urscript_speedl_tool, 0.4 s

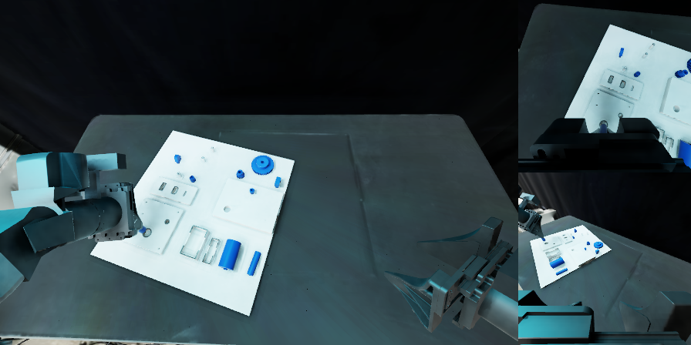R 218 369 54, -48 53 70, 83 0 56, 73. L -276 461 142, -4 87 49, 100 0 8, 13. Camera 530, -2 86 51, 100 3 0

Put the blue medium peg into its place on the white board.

speedl(in_tool([0.000, 0.000, 0.000, 0.00, 0.00, 0.00]), a=5) # right
rq_move(2) # right
speedl(in_tool([0.001, 0.000, 0.001, 0.00, 0.00, -0.01]), a=5) # left
rq_move(255) # left
